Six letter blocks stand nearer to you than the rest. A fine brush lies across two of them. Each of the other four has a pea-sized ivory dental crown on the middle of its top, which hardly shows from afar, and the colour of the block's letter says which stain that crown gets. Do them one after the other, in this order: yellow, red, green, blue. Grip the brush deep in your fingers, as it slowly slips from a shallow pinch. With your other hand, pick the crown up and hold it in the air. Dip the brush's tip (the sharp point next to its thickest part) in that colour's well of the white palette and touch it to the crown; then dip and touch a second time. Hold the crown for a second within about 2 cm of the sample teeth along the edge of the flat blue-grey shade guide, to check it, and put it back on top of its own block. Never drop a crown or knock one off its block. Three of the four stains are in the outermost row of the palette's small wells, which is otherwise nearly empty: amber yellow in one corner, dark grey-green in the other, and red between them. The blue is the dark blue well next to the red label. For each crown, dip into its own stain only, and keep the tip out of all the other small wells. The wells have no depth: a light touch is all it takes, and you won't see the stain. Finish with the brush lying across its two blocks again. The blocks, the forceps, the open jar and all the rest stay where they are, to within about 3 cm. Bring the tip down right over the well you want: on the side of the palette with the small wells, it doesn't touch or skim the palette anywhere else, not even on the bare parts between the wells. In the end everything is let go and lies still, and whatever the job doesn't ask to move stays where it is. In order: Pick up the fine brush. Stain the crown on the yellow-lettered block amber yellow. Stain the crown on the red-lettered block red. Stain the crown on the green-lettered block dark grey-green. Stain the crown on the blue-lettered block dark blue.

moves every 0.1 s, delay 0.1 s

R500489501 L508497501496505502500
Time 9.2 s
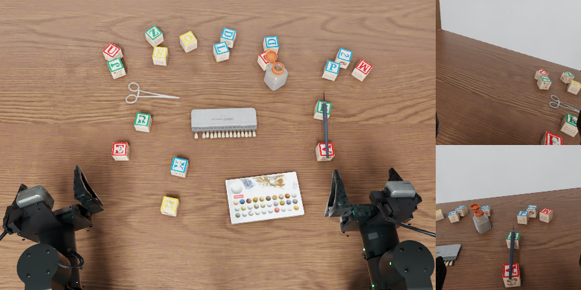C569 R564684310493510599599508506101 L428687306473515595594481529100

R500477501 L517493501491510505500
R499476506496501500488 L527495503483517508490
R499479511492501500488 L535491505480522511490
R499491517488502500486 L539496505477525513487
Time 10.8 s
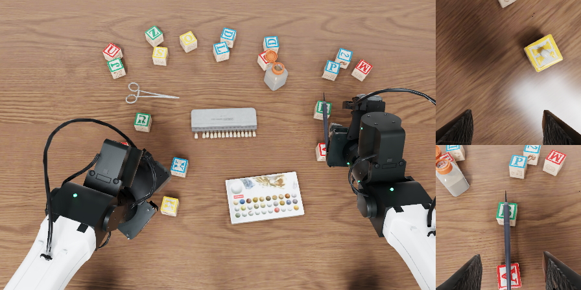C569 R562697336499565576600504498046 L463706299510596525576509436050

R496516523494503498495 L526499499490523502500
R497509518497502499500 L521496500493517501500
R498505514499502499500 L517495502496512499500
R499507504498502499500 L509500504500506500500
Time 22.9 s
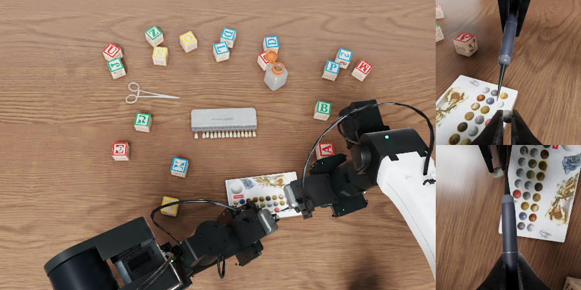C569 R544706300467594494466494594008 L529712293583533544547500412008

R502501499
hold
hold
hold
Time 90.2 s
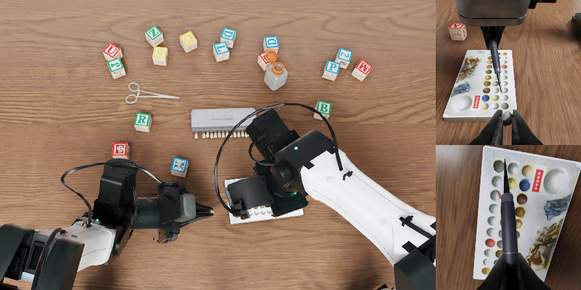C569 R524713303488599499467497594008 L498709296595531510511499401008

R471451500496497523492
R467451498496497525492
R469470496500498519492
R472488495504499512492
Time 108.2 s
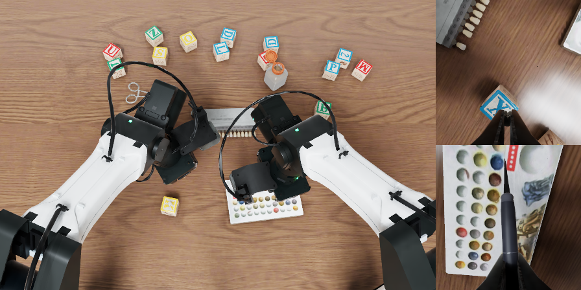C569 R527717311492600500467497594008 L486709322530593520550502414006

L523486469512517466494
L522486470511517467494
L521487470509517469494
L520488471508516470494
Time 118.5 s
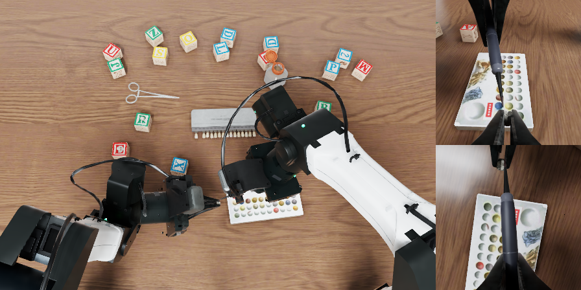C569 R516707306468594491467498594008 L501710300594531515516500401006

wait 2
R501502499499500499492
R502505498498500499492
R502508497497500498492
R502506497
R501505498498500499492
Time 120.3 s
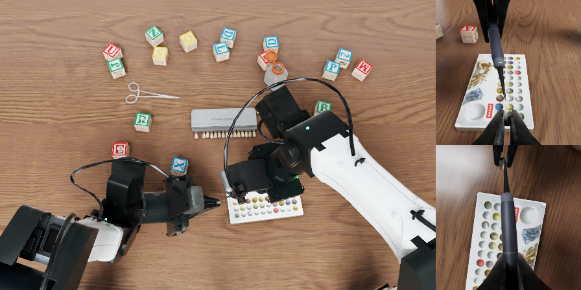C569 R517706306467594492467496594008 L501710300594530515516500401007

R529522516504500488492
R522529515506499480492
R518531512507500476492
R512524507507501481492
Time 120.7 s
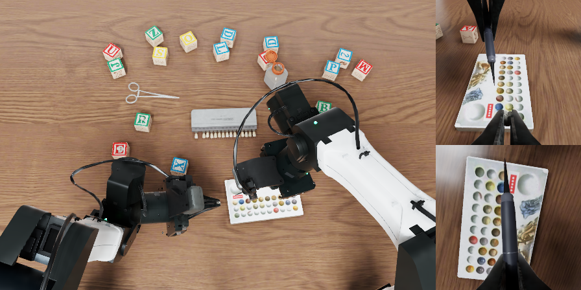C569 R525711310478597496467496594008 L501710300594530515516500401007

R508519504505502488492
R507511503502503493492
R504505501501502496492
hold
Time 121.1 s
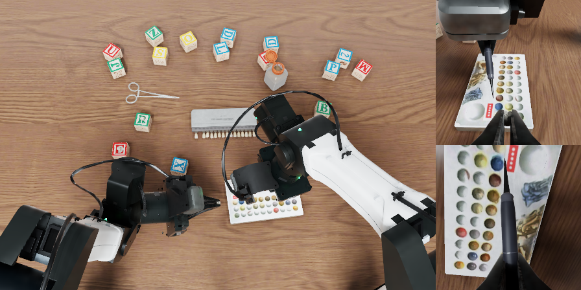C569 R527717311490599500466496594008 L501710300594531515516500401007

hold
hold
hold
hold
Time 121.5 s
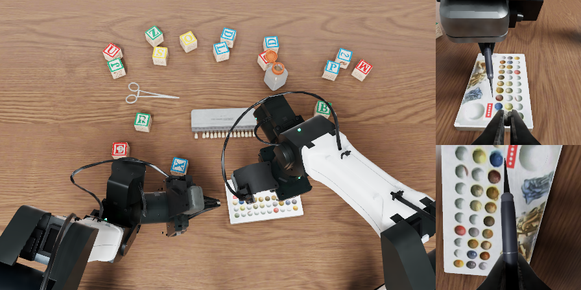C569 R528718311491600501466496594008 L501710300594531515516500401007

hold
hold
R500503499499500499492
R500507498498500498492
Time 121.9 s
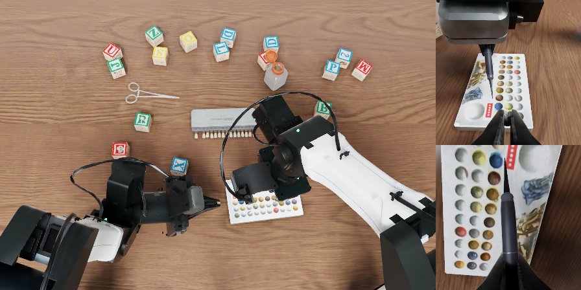C569 R528718311491600501467496594008 L501710300594531515516500401007

R501508498497500498492
R501509498497500498492
R501505499
R501503500
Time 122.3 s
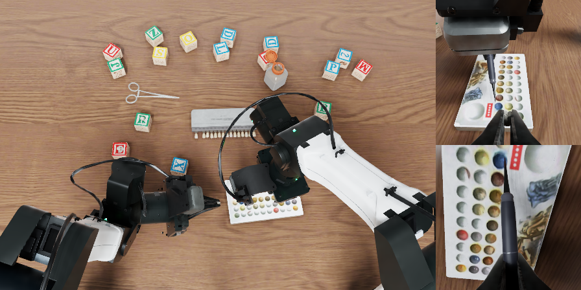C569 R528719310493600499467499594008 L501710300594531515516500401007

hold
hold
hold
hold
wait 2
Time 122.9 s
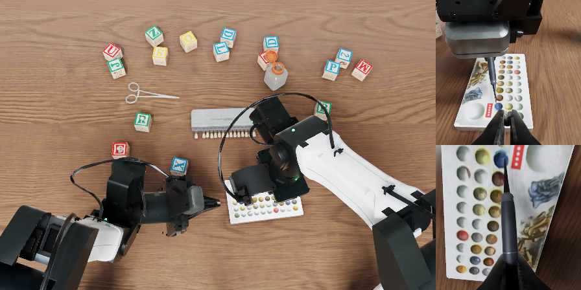C569 R528720310494600498467500594008 L501710300594531515516500401007

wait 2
R500502500499500500492
R500504499498500500492
R500506499498500499492
R500505499498500499492
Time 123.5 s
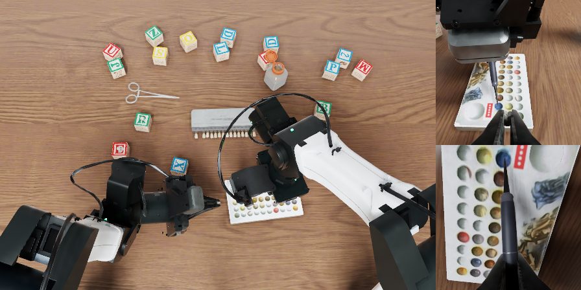C569 R528721310495600497467501594008 L501710300594531515516500401007

R501505498498500499492
R500500500500500500492
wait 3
R497484504505500503492
R495468508511500506492
R492459509509500510492
R490455508505499513492
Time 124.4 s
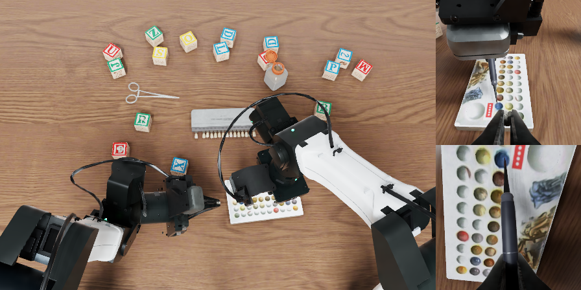C569 R528719310493600500467498594008 L501710300594531515516500401007

R485457502499498517492
R480455498496498521492
R474453494496497523492
R469453493496497525492
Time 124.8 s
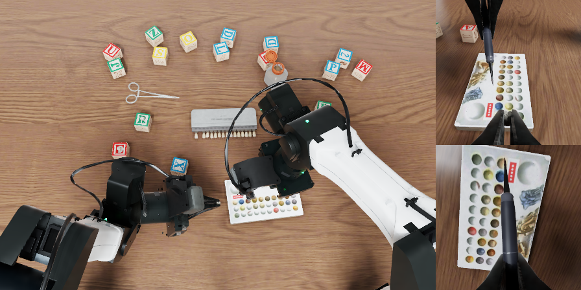C569 R525709310481598496468498595008 L501710300594531515516500401007

R471472491500498519492
R475489491504499512492
R485504491501500505492
R492513488495501500492
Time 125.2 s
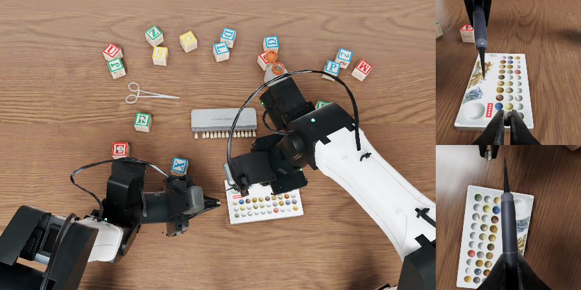C569 R517703308468594495466493594008 L501710300594531515516500401007

R497509494495501500492
R497506496496501501492
R497502496
R497499496
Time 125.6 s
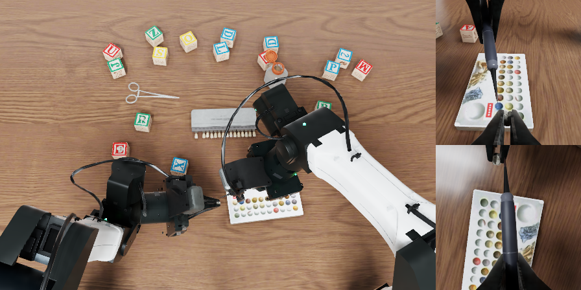C569 R517706307469595492466497594008 L501710300594531515516500401007

R497499496
R497499496
R498499497
R498499498
R499499499
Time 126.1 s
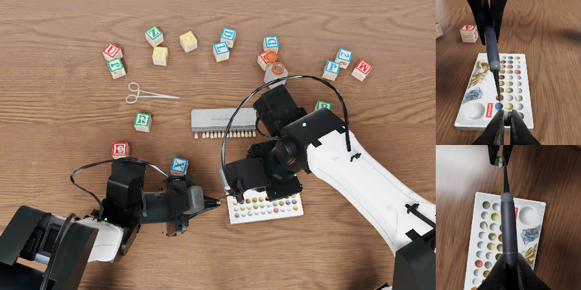C569 R516706306468594491467498594008 L501710300594531515516500401007

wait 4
R500502500500500499492
R501505499499500498492
R501506499
R501508499498500498492
R502511499497500497492
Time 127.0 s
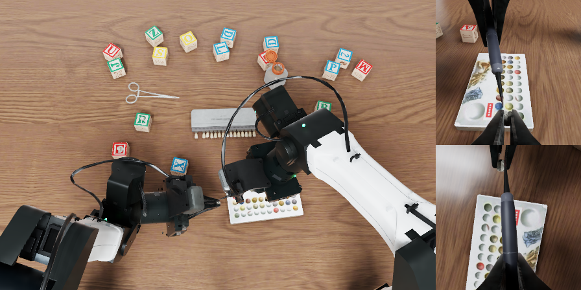C569 R516707306467594490467498594008 L501710300594531515516500401007

R502511499496500497492
R502511499496500497492
R502510499497500497492
R502510499497500497492
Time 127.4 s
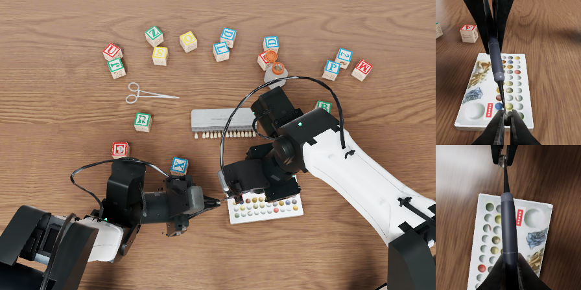C569 R516709305469594488467501594008 L501710300594531515516500401007

R502511499497500497492
R502513499496500497492
R500500500500500500492 L501498499
R500500500 L501497499
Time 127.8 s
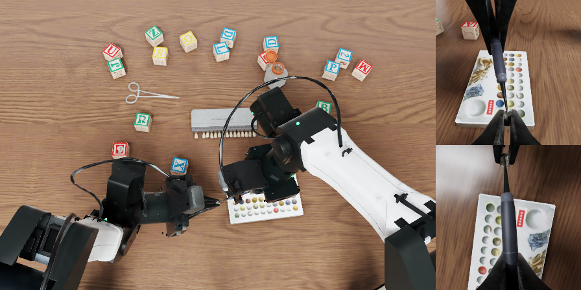C569 R516710305469594487467503594008 L501710300593532516517499401007

L501497499
L501497499
R499486502505500503492 L501497499
R498472503510500505492 L501497499
R508473501506500505492 L502488510503500501494
R518481500501500505492 L503479523506498504494
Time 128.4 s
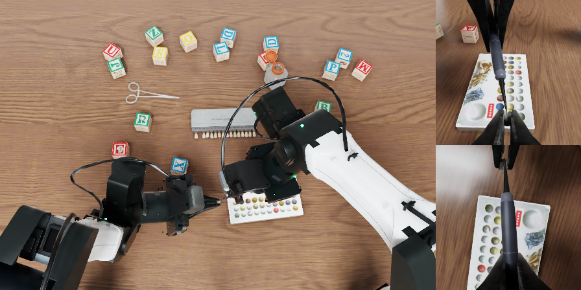C569 R516706305466594491467497594008 L501710300594531515516499401007

R529493509501508505492 L500480538506492511494
R535497521505516506492 L497489548503487519494
R536496523506524507492 L492511554496483527494
R535495520505529507492 L489525558492481532494
